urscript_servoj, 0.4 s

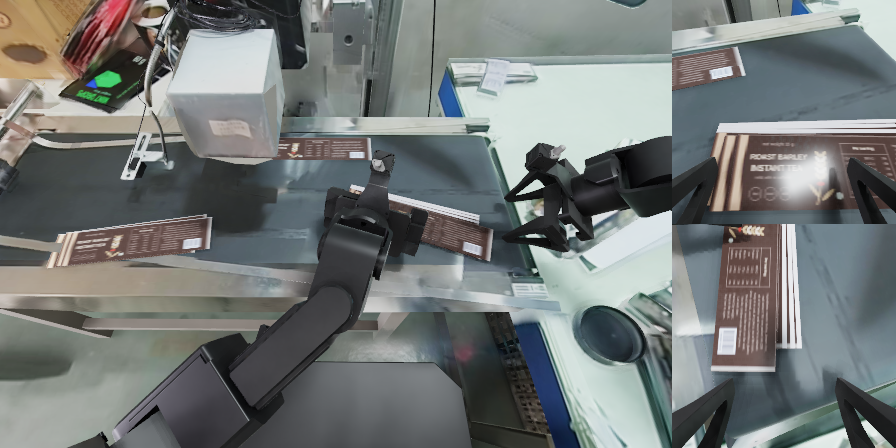R joints -23 58 34 -98 -59 47 54, 469 -253 40, 16 53 -83, 95 -31 -2, 77. L joints 8 -2 -49 109 -2 31 -59, 489 -45 34, 76 -31 -57, -34 -94 6, 99. Torso joints 142. Base. Camera 219 26 445, 50 0 -86, 1 -100 0
servoj([-0.4087, 1.0113, 0.6006, -1.7177, -1.0304, 0.8190, 0.9402]) # right
rq_move(58) # right
servoj([0.1365, -0.0366, -0.8561, 1.8983, -0.0346, 0.5341, -1.0311]) # left
rq_move(3) # left
set_torso([0.142])
set_base([0.000, 0.000, 0.0000])

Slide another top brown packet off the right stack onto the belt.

servoj([-0.2977, 1.0702, 0.5597, -1.8288, -0.9993, 0.7468, 0.8866]) # right
rq_move(53) # right
servoj([0.1365, -0.0400, -0.8600, 1.8954, -0.0346, 0.5389, -1.0303]) # left
rq_move(0) # left
set_base([0.000, 0.000, 0.0001])
